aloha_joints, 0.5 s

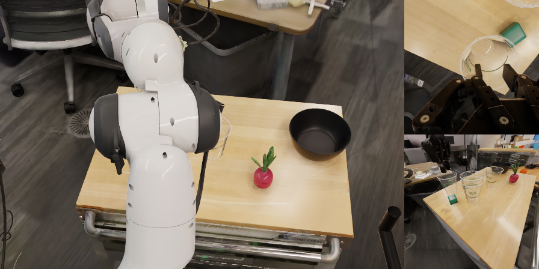R joints 4 32 13 -78 -7 110 -11, 692 163 136, 0 -1 -100, -47 88 -1, 36. Camera -281 -107 1033, 65 8 -75, 12 -99 0
[0.069, 0.558, 0.218, -1.356, -0.126, 1.911, -0.200, 0.41]

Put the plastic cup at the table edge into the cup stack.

[0.065, 0.576, 0.216, -1.409, -0.124, 1.981, -0.201, 0.58]
